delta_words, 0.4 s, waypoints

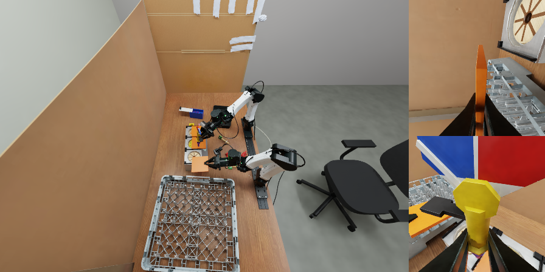R -32 819 610, -73 27 -63, -65 1 76, 23. L 13 871 447, -99 15 0, 15 99 2, 8. Camera 1060, 0 79 61, 100 0 0

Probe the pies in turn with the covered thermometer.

R right 31 up 12 away 75 tipaway 1 cw 8 tipright 1 close 23 L left 7 down 7 away 59 tipaway 4 ccw 2 close 8
